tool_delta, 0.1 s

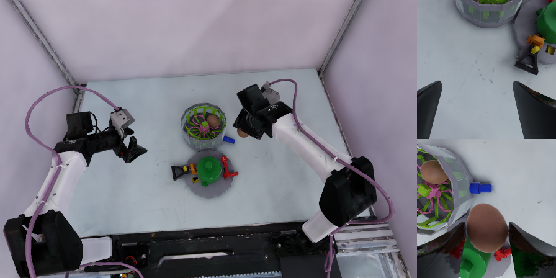R 118 759 471, -1 82 57, 88 27 -39, 47. L -250 746 418, 69 50 53, 61 1 -79, 83. Camera 923, -1 87 49, 100 1 0

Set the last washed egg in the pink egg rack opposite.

R491462508501493504494 L500500500500500500501
